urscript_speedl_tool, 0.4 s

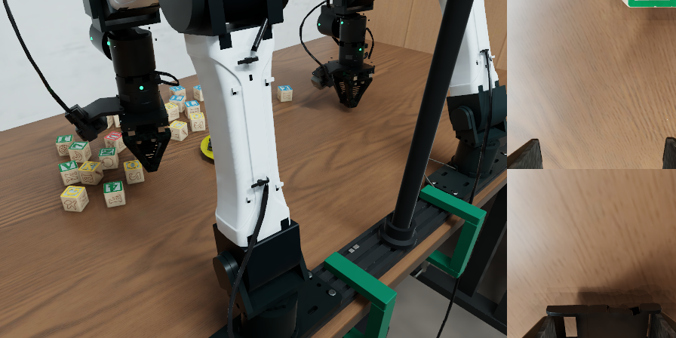R 234 431 929, 6 99 -9, -38 11 92, 42. L -164 356 557, 0 100 -1, -31 1 95, 55. Camera 456, 0 56 83, 100 0 0

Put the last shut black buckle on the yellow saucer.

speedl(in_tool([0.101, -0.040, -0.026, 0.00, 0.00, 0.15]), a=5) # right
rq_move(158) # right
speedl(in_tool([0.000, 0.000, 0.000, 0.00, 0.00, 0.00]), a=5) # left
rq_move(107) # left
